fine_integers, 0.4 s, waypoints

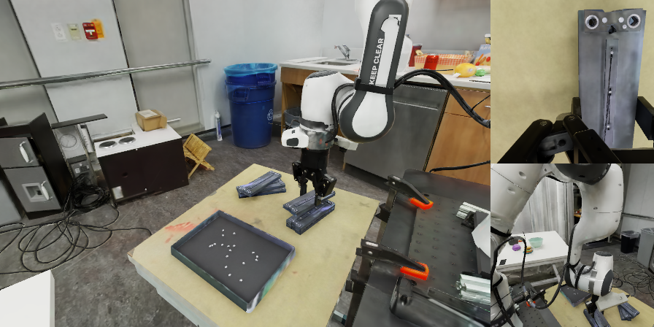R 400 -103 -44, 0 1 -100, -94 33 0, 53. Camera 180 489 398, 54 -70 -47, -81 -59 -4
39995,-10279,-4406,-18134,25546,114,5337

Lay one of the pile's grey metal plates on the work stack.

39130,-10092,-6522,-19145,24896,39,1339
